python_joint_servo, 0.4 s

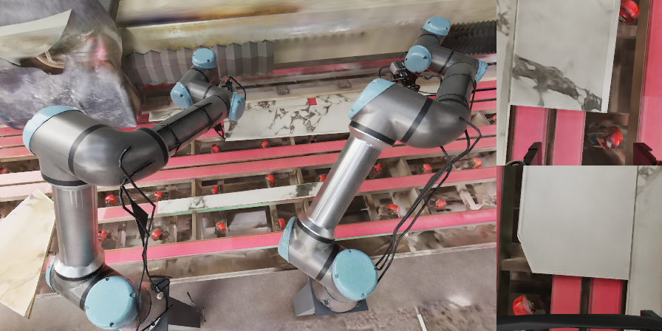R joints 49 -41 55 -104 -90 45, 691 -727 94, 0 0 -100, 100 7 0, 88. L joints 56 -57 83 -116 -90 -129, 639 30 93, -1 0 -100, -100 -8 1, 87. Camera -105 -40 1002, 50 -3 -86, -11 -99 -2
right.servo_j([0.855, -0.716, 0.964, -1.817, -1.567, 0.783])
right.gripper.move(0.088)
left.servo_j([0.973, -0.997, 1.453, -2.026, -1.571, -2.248])
left.gripper.move(0.087)

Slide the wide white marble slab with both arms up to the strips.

right.servo_j([0.855, -0.713, 0.962, -1.815, -1.567, 0.783])
left.gripper.move(0.088)
